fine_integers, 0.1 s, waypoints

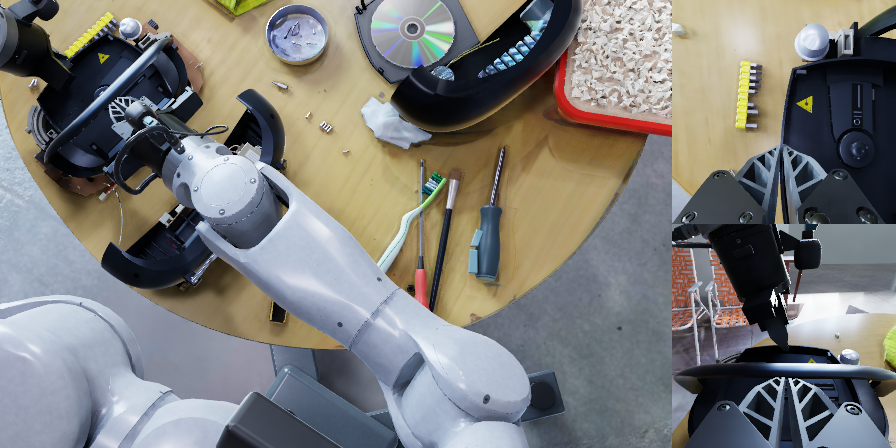R 262 438 133, 17 91 -38, 98 -18 0, 0. L 275 549 79, 28 -7 -96, -12 -99 4, 3. Camera 105 10 1080, 18 12 -98, 54 -84 0
26245,43758,13270,-16447,-13696,-11054,0,27469,54854,7852,30500,-1686,4494,255

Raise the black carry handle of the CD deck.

26604,45416,14070,-16402,-13651,-11105,0,27468,54881,7860,30526,-1769,4542,0
